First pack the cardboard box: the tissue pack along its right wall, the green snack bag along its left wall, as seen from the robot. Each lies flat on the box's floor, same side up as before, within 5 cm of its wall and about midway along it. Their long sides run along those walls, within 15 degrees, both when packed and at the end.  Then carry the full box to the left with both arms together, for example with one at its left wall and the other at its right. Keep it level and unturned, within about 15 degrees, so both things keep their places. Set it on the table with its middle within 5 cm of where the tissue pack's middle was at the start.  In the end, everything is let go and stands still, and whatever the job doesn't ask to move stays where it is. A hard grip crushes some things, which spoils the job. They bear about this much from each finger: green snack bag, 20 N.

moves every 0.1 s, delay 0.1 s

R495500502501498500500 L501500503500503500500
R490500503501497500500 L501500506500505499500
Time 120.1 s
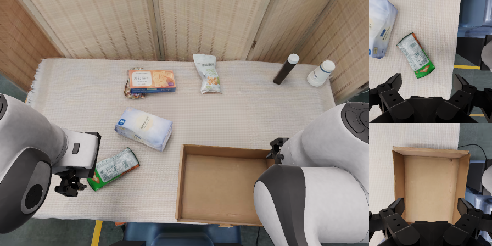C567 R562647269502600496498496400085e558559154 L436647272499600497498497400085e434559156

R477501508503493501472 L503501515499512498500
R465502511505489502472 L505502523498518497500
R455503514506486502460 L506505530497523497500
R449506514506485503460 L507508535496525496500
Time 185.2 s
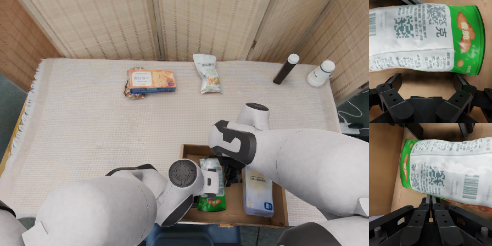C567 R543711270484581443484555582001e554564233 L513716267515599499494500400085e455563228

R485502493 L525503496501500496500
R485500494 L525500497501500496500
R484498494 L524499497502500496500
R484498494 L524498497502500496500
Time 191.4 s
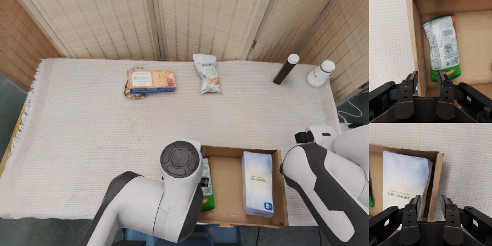C567 R588676276492600501600508505034e554551183 L503678267505600499599495486034e459557173

R504503473497510492500 L487500501501492505500
R504503474497506493500 L487501501501494505500
R504503474497504494500 L487501500501495505500
R504503475497503494500 L488501500501496505500
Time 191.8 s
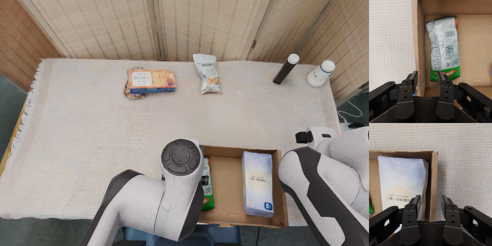C567 R588676276495600502600505497034e553551181 L503678268504600499599496490034e460557173

R504504475497503494500 L488501500501496505500
R504504475496503494500 L488500500502496505500
R504504475496503494500 L488500500502496505500
R503504475496503495500 L488500500502496505500
R503504475496502495500 L488501500501496505500
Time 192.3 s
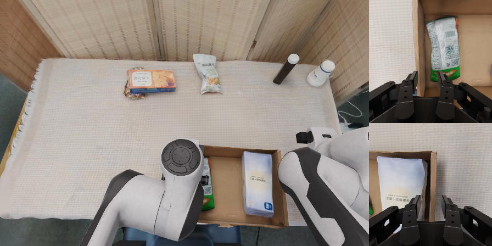C567 R588676276496600503600504496034e552551181 L503678268504600499599496491034e460557173

R503504475496502495500 L488501500501496505500
R503504475496502495500 L489501500501497504500
R503504475496502495500 L490500501502497504500
R503504475496502495500 L491500500501498503500
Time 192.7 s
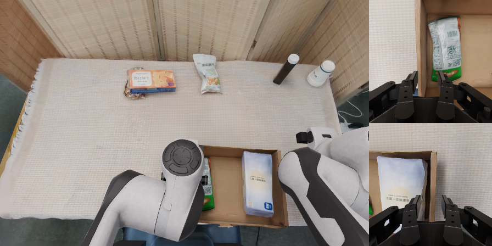C567 R588676276496600502600504496034e552552181 L502678268503600499600497492034e461558172

R502503478497502496500 L491501500501498503500
R501500483498502497500 L491501500501498503500
R500498490 L491501500501498503500
R500497495 L491501500501498503500
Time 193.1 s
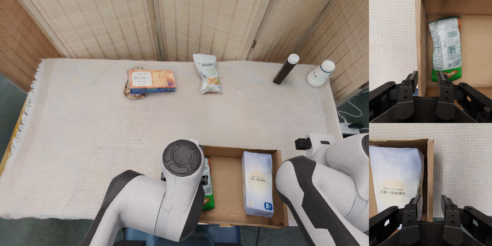C567 R589678271499600500600501494034e550552179 L502678268502600499600498492034e461558172

R500498497 L491501500501498503500
R500499498 L491501500501498503500
L492501500501498503500
L493501500501498502500
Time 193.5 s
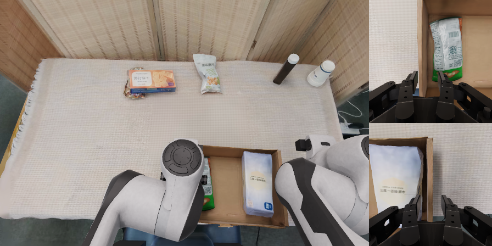C567 R589677270500600500600500494034e550552177 L501678268501600499600498493034e462558172

L495501499
L496501499
L497502499
L497502499
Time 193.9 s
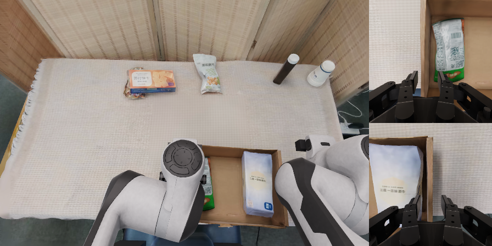C567 R589677270500600499600500493034e550552177 L501678268500600500600500494034e462559170

L497502499
R500502500 L496506499
R500505500 L495509499
R500513500 L494516499
R500521500 L493522500
R500526501 L495526501
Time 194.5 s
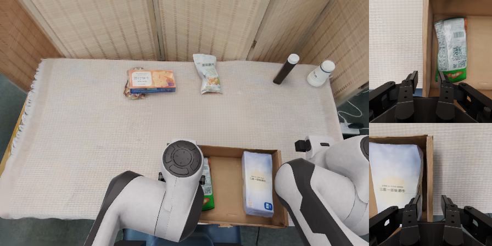C567 R589678269500600499600500493034e550552178 L499679268499600500600501494034e463559171

R500530503 L497528501
R501532504 L502529500500501497500
R501532506 L505528500499501496500
R501533507 L508528499498501495500
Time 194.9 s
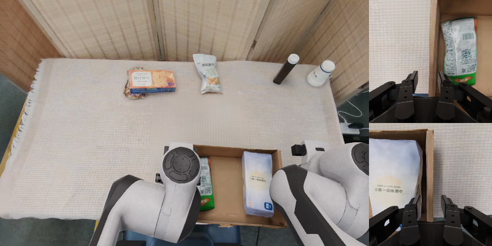C567 R588683268501600500600499494034e550552180 L496685268496600502600505494034e465559173

R501533507 L508527499497500495500
R501533507 L509528499497500495500
R501534506 L510528498497500494500
R501533506 L511526498498500493500
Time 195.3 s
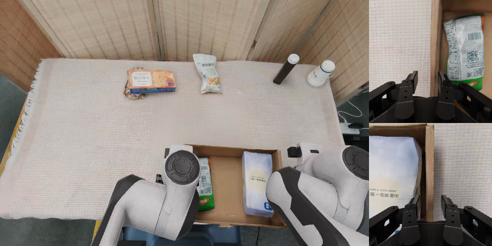C567 R588689268501600500600499494034e553551186 L495692269494600502600506494034e466558180

R501532505 L512524497498500493500
R501526505500500501476 L511516497498500493476
R500520505500500501476 L511510496498500493476
R500515505500501501466 L511503497498500493467
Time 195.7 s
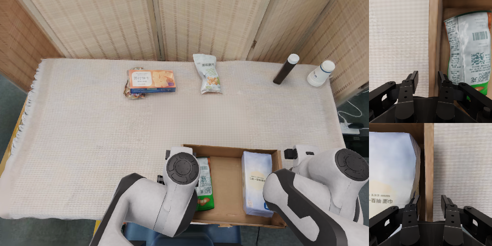C567 R588694268501600500600499494027e556551191 L496698269495600502600506493026e466557188

R502511505500501501480e510501516 L506502497498499495481
R504510504500501501487 L502501498499500496487
R504509504500501501487 L502500498499500496487
R504502504500501501487 L503493498499500496487
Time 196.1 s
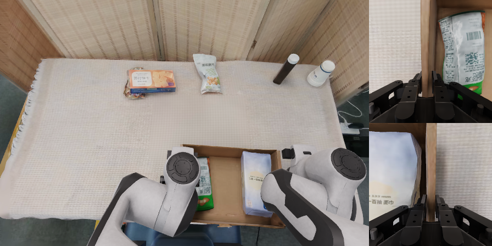C567 R587695269501600499600499494013e556551192 L497698269496600501600504493013e464557190

R504496504 L503486498499500496490
R504482504 L502474498499500496490
R504469505 L503465499499500497490
R504465505 L503465501
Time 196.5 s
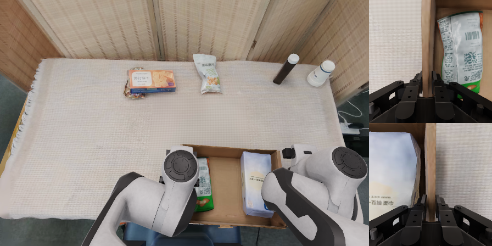C567 R587693268501600498600499494013e556551190 L497694268498600499600502494013e462556187

R504465507 L503467503
R504475506503501501490 L502476502503501498490
R502485506503500501490 L501485500
R501493505 L500492499
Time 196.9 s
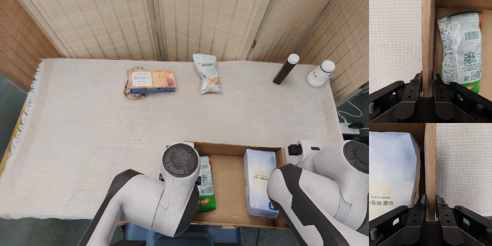C567 R588685268502600498600498493014e552551183 L498687268499600499600501494013e461556180

R500497505 L498496499
R499498504 L498498499
R499498504 L498498499
R499498504 L498498499
R499498504 L498498499
R499498504 L498498499
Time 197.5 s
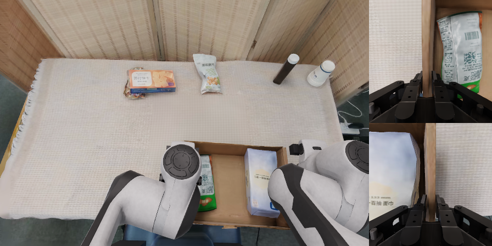C567 R589684269502600498600498494014e551551182 L499686268499600500600501494013e462557178

R499498505 L498498499
R499498504 L498498499
R499499504 L498499499
R500499504
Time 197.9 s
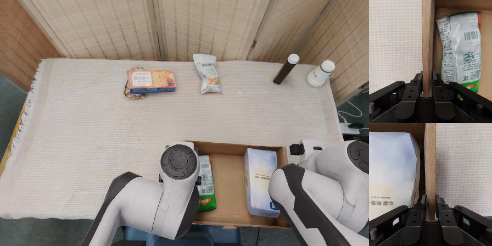C567 R588684269501600499600498494014e552551182 L498685268500600500600500494012e462557177

R500499504
R500499504
R500499504
R500499504
R500499504
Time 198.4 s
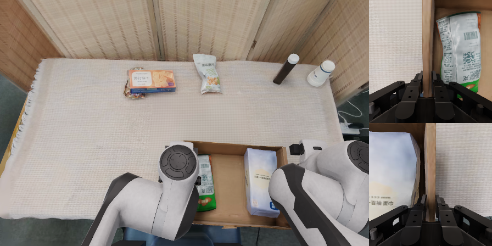C567 R588684269501600499600499494014e552551182 L498685268500600500600500494012e462557176

R500499504
R501499504 L500502499
R501499503 L500502498
R501499503 L500502498
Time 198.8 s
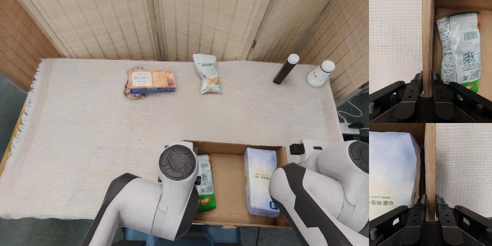C567 R588684269501600499600499494014e552551182 L498685268500600501600500494012e462557176

R501499503 L500502498
R501499503 L500502498
R501499503 L500502498
R494500505 L493502501
R488500508 L487502504
R475500513 L474502509
R464500518 L463502514
R464501518 L463502514
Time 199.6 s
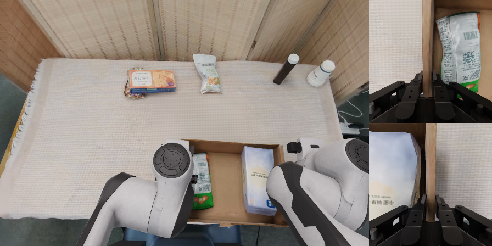C567 R585684271499600500600501495013e552551182 L494685270501600501600499494012e461557176

R461502520 L459502517
R459503521 L458502518
R459505522 L458503519
R457506524 L456503521
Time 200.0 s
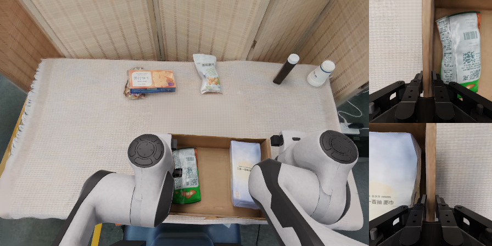C567 R573682276500600501600500495013e551552182 L483684275502600501600498494012e461556178

R456508525 L455503523499501503490
R458509525 L456504523499501503490
R458510526 L457505525498501502490
R458510527498502500490 L457506527498502502490
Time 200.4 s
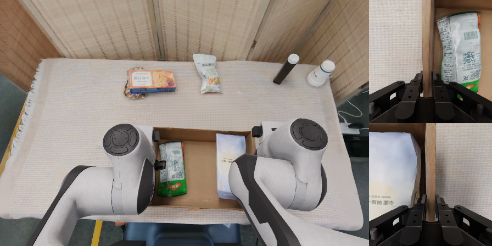C567 R560681283501600501600499496013e551551186 L470683280501600502600499495012e460556181

R461510527498503500490 L460507529498502501490
R462510529498503500490 L461507532498503500490
R463510531498503500490 L462508535498503499490
R465510531498503499490 L464509534498502498490
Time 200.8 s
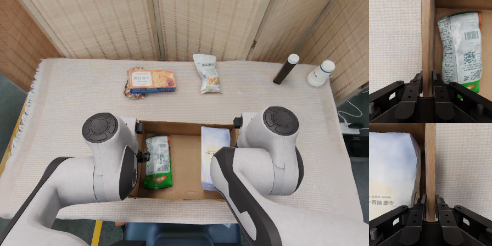C567 R548682289499600501600501496013e551551193 L457683287498600502600502496013e458555188

R466512533498502498490 L465511536498502498490
R466513534498502498490 L465513537498502498490
R467514534498502498490 L466513536498502498490
R468515535498502498490 L467515538498502497490
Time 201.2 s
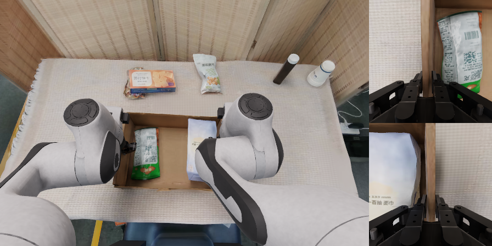C567 R536683297499600501600501495013e553552202 L446684295497600502600503495013e451553198

R469516536 L468516539498501497490
R471516536 L470516538499501497490
R470517538 L469516539499500496490
R469517539 L468516540499500496490
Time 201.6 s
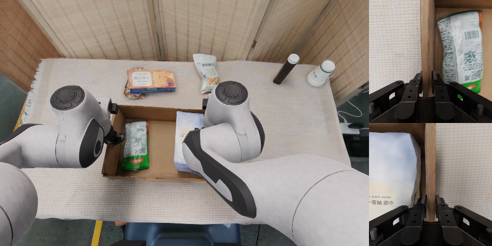C567 R526685306499600500600501495013e555555213 L435686304496600501600504494013e438553209

R469517538 L468516540499500496490
R470517537 L469516540499500496490
R473517534 L472515537499500497490
R477517531 L476513534499500497490
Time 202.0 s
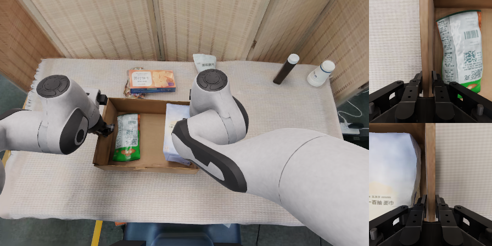C567 R516687315499600500600501495013e556559224 L425688312498600501600502493013e424556217

R483516526499502498490 L482512529
R486514522499502498490 L485510525
R489513518500502498490 L488509522
R490512516500502497490 L489508520
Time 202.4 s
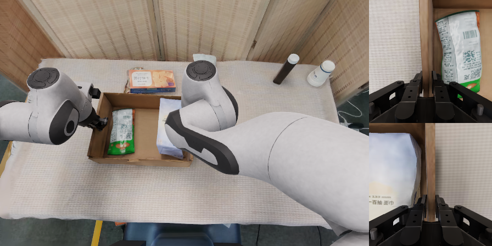C567 R510688322498600500600502495013e555563231 L420690318499600502600501493013e417559221

R491511514500502497490 L490508519
R491511513500502497490 L490509517
R492511511500502497490 L491510516
R493512511500502497490 L491510515
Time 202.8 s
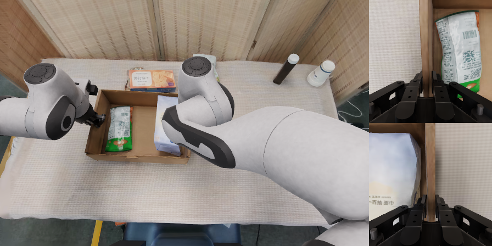C567 R508688324498600500600502495013e555565234 L417690321499600502600501493013e415560223

R492512511500502497490 L491510516
R493512510500502497490 L492510515
R495511508500502497490 L494510513
R497511507500502497490 L496510511
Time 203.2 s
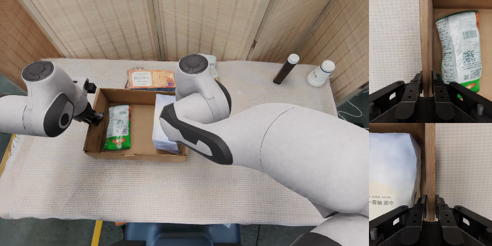C567 R506689326498600499600502495013e555566235 L416690323499600502600501493013e414561224

R498511505500502497490 L497510510
R498511505500502497490 L497509509
R498511504500502497490 L497509509
R498511504500502497490 L497509509
R498511504500502497490 L497509509
R498511504500502497490 L497509509
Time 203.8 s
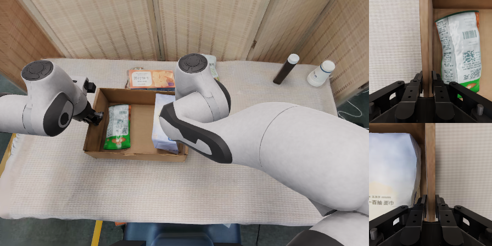C567 R506689326498600499600502495013e554567236 L415690323500600502600500493013e413561225

R498511505500502497490 L497509508
R499510504500502498490 L498508506
R500508503 L499506503
R502505502 L500503501
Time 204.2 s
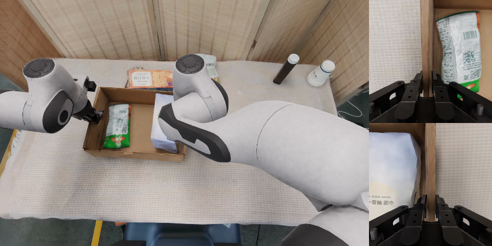C567 R505690327499600499600501494013e554568237 L415692325500600501600500493013e410563227

R502503502
R501501502
R501501501 L500498498
R501502501 L500499498
R501502501 L500499498
R501502501 L500499498
R501502501 L500499498
R501502501 L500499498
R501502501 L500499498
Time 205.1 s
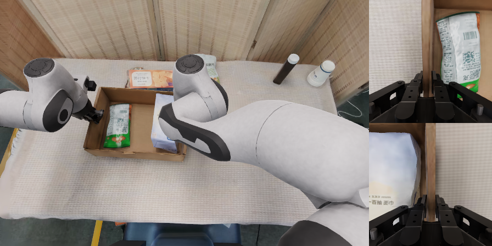C567 R505691327499600499600501494013e554568238 L415692326501600500600499493012e409564228

R501501501 L500499498
L500499498
L500499498
L500499498
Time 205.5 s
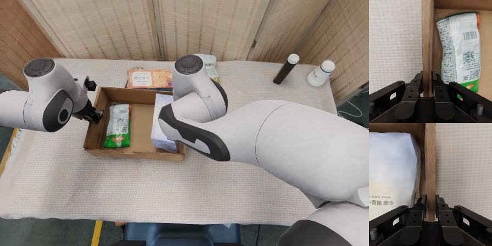C567 R505691328500600500600500494013e554568238 L415692326501600500600499494012e409564228

R501503500 L500501498
R501505500 L500503498
R501509500 L500507498
R501512501 L499511498
R500515501 L499514499
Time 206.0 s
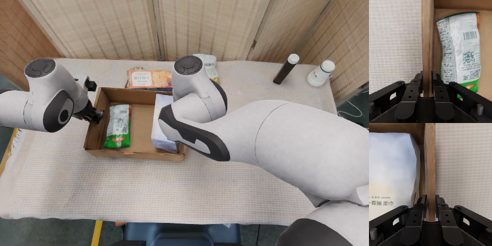C567 R505692327500600499600500494014e554569239 L415693326500600500600500494012e409564228

R500516502 L499517500
R500515502 L499518502
R501517503 L500519502
R502518503 L500518502
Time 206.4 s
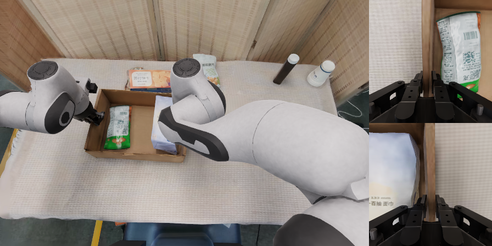C567 R505694327501600499600499493014e554569240 L414695325499600500600501494012e408565229

R502520503 L501517502
R503519504500499501514 L502514502500500499514
R504518504 L502511502
R504517504500499502520 L502508503501501499520
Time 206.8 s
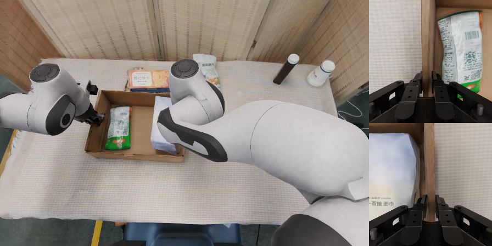C567 R504695327502600499600498492017e554570240 L414697325499600499600501494016e408566230

R503515502500499502513 L503506504501500499514
R498509499499497502507 L503504504501499498508
R495502496499497502500 L503502504
R494489495500496502500 L503491504
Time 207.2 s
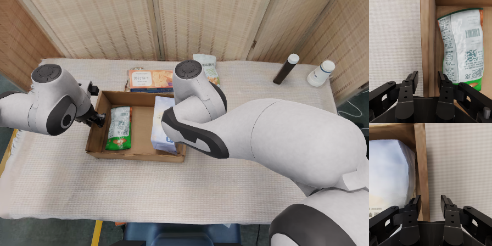C567 R507698329502600500600498490034e554571242 L414698325498600499600502493034e408566230

R494479493499496502500 L503480504
R495462492499496502500 L503462505
R496447488498496501500 L502445505502498498500
R497435486498496502500 L501434504502499498500
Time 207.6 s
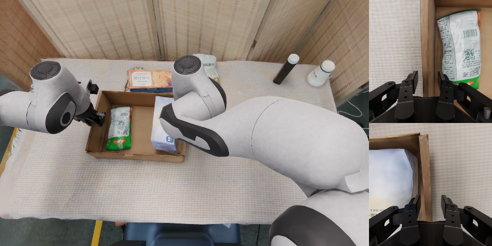C567 R506693332502600501599498490034e554570241 L414694325498600498600502493034e410564228

R497429483498496502500 L500429503
R498440482498495503500 L501441501
R498455481497495503500 L502454501502500497500
R497476481496495503500 L503474502502500496500
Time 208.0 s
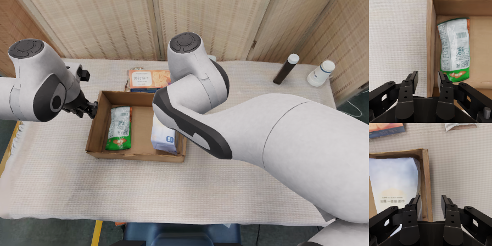C567 R506674333504600503599497489034e554565234 L414675325496600499600504494034e418558220

R496491481496495504500 L504488503502500495500
R495500482496494504500 L504496504502500494500
R495502482496494505500 L505499504501500494500
R495502482496494505500 L505499504501500494500
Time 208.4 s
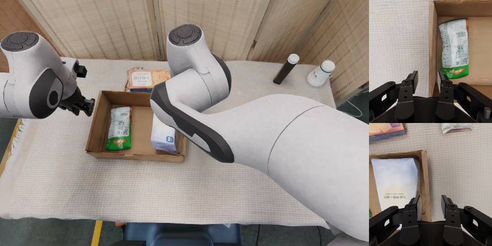C567 R506670332504600503599496488034e553563231 L413671325494600499600505494034e422556218

R495501483496495504500 L506499505502500494500
R495501483496495504500 L506499506502500494500
R494501482496495504500 L506499506502500494500
R494501482496495504500 L506499506502500494500
R494501482496495504500 L506499506502500494500
R494501483496495504500 L506499506502500494500
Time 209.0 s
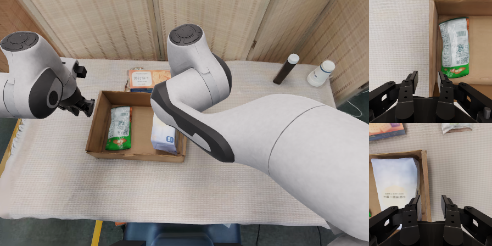C567 R507670332504600503599496489034e553563231 L413671324495600498600505494034e422556218

R494501483496495504500 L504499506502500495500
R495501484497495504500 L502499506502500496500
R497501485497495503500 L502499506502500497500
R497501486497495503500 L502500505
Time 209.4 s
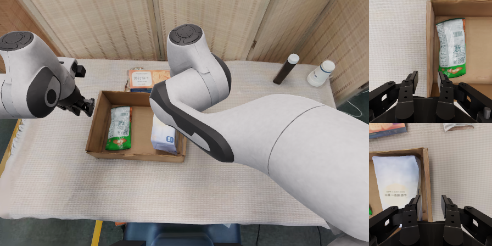C567 R506670331503600502599497489034e553563231 L414671324498600499600502494034e422556218

R497501486498495503500 L502500505
R497501487498496503500 L502500505
R497501487498496503500 L502500505
R497501487498496503500 L502500505
R497501487498496503500 L502500505
R497501487498496503500 L501500504
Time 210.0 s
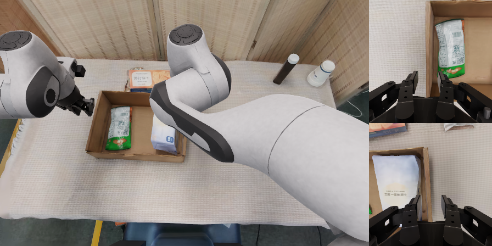C567 R506670331503600501599497490034e553563231 L414670325499600499600501494034e421556218

R497501487498496503500 L501501503
R499500488498496503500 L501501502
R500498492499497502500 L501501502
R501497495 L501502501
